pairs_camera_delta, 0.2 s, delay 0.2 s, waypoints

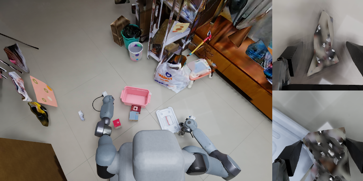R 472 372 1394, 10 33 94, 81 52 -27, 67. L -330 91 1592, -24 0 97, 85 -49 21, 67. Camera 1492, -1 -42 -91

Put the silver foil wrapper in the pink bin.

R: position x=-54 y=-56 z=-5 rotation rx=+2.1 ry=-1.8 rz=-4.1 grip=-7 | L: position x=+0 y=+3 z=+5 rotation rx=-0.5 ry=+0.0 rz=+0.0 grip=-1
